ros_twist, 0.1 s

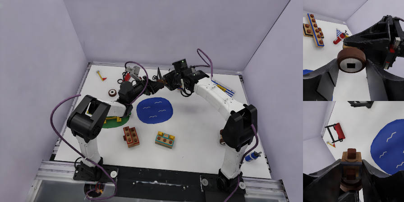R 454 -4 215, 67 24 -71, -56 -47 -68, 31. L 427 35 216, 70 -71 10, -54 -43 72, 51. Camera -135 50 882, 56 2 -83, 7 -100 3

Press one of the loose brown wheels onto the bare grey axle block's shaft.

right_twist: {linear: {x: 0.000, y: 0.000, z: 0.000}, angular: {x: 0.00, y: 0.00, z: 0.00}}
right_gripper: {position: 0.000}
left_twist: {linear: {x: 0.000, y: 0.000, z: 0.000}, angular: {x: 0.00, y: 0.00, z: 0.00}}
left_gripper: {position: 0.011}
